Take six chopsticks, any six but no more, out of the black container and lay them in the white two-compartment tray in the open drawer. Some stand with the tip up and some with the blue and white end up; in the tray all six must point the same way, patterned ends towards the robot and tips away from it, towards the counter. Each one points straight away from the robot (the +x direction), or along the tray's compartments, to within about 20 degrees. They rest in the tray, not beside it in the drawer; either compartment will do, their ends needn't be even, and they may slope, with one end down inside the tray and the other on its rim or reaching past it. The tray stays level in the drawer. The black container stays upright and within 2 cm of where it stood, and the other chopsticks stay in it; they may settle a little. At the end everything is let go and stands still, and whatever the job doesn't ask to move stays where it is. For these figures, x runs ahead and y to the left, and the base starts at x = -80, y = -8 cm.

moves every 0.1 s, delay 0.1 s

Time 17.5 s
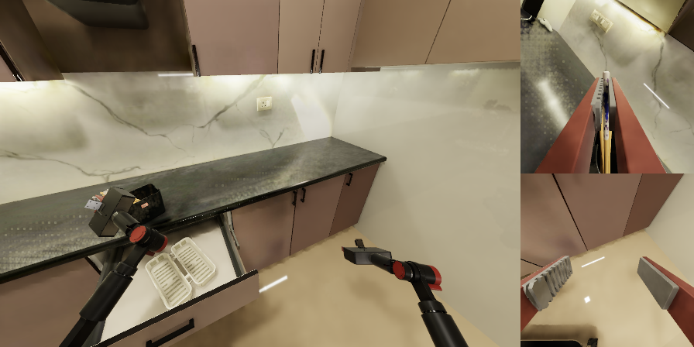C531 R604685375502568573600499498070e605645250 L349601372416497554540431560004e393639273 E500530

hold
hold
L498491494
L495482488
L496472492499500501496
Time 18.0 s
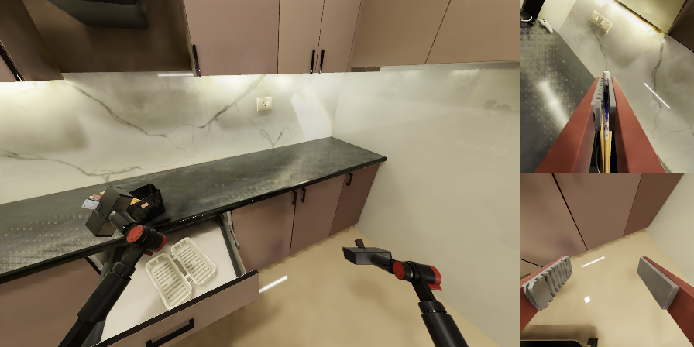C531 R604685375502568573600499498070e605645250 L349599370416497554541431560004e393638274 E500530

L499467498497500502496
L503465506497500502496
L506466512497500503496
L509461517496500504496
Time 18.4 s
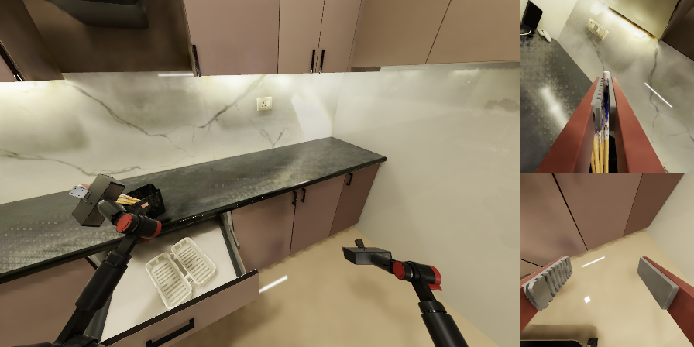C531 R604685375502568573600499498070e605645250 L348585370416496553543435563004e393634281 E500530

L509458519494500504496
L519468513487505500496
L528481506480509497496
L530503501476512497496
